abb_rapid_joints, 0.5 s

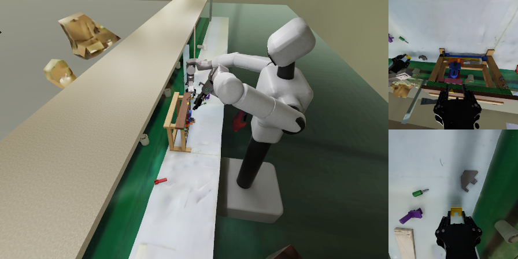R joints 76 44 -93 -40 -2 -14 73, 518 -442 33, -1 -1 -100, 99 16 -1, 34. L joints -119 9 113 -101 1 6 -60, 427 -68 235, 46 -13 -88, -2 99 -15, 41. Camera 303 798 906, 10 -70 -71, -99 -15 0
T_ROB_R: MoveAbsJ [75.7,44.1,-92.8,-40.4,-1.5,-14.3,73.3], vmax, fine, tool0;
T_ROB_R: g_MoveTo 33.6;
T_ROB_L: MoveAbsJ [-119.3,8.6,112.9,-101.1,0.7,5.7,-59.6], vmax, fine, tool0;
T_ROB_L: g_MoveTo 41.2;

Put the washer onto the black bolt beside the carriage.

T_ROB_R: MoveAbsJ [81.2,59.1,-94.6,-69.3,7.1,3.8,69.0], vmax, fine, tool0;
T_ROB_R: g_MoveTo 0.0;
T_ROB_L: MoveAbsJ [-114.3,29.1,111.0,-91.9,2.0,-19.4,-42.3], vmax, fine, tool0;
T_ROB_L: g_MoveTo 41.5;
